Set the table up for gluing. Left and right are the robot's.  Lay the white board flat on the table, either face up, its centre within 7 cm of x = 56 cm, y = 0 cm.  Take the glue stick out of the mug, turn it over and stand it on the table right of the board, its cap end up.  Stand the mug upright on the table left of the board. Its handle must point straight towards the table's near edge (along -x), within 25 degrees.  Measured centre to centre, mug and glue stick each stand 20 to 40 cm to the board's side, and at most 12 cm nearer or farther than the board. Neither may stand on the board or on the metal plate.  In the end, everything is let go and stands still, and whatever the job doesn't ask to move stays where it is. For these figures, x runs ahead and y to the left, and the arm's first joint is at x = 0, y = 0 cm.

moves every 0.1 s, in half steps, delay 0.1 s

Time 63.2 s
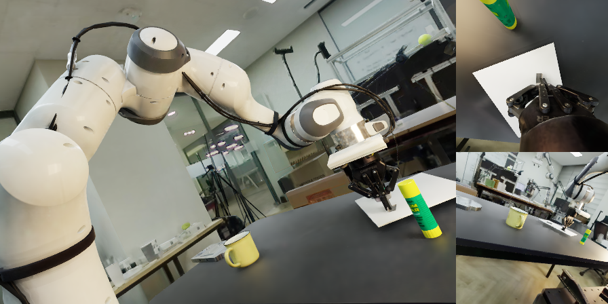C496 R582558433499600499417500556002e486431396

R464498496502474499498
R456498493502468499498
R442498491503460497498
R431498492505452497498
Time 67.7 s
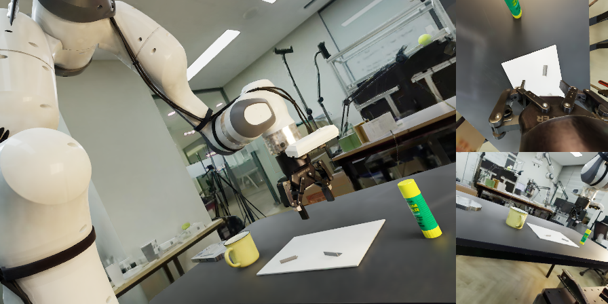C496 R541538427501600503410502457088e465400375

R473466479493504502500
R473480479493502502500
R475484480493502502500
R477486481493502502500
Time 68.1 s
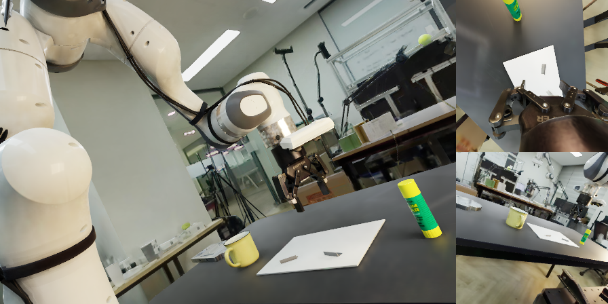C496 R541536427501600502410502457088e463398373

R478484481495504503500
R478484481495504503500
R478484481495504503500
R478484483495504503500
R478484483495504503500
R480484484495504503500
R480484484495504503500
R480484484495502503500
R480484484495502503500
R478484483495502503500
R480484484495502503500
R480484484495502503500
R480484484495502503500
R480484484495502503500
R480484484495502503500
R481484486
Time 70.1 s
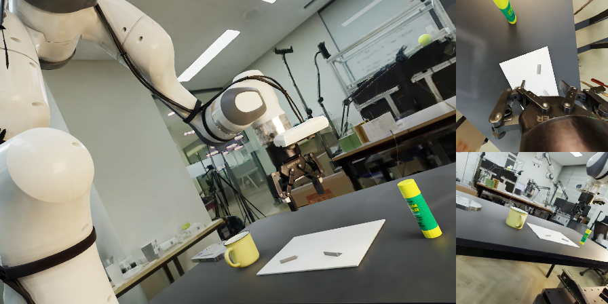C496 R538534425500600500409500458088e461396371

done
